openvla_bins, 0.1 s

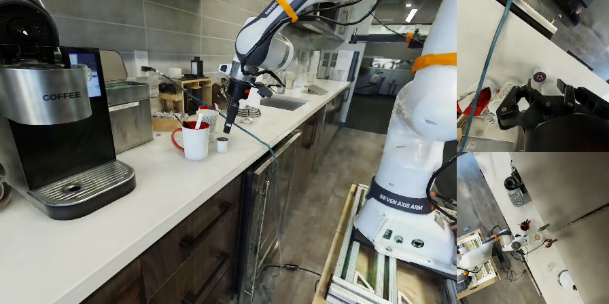R -5 -84 808, -28 88 39, -3 39 -92, 70. Camera 342, 6 -91 -40

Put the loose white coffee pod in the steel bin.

126 135 132 128 128 128 202
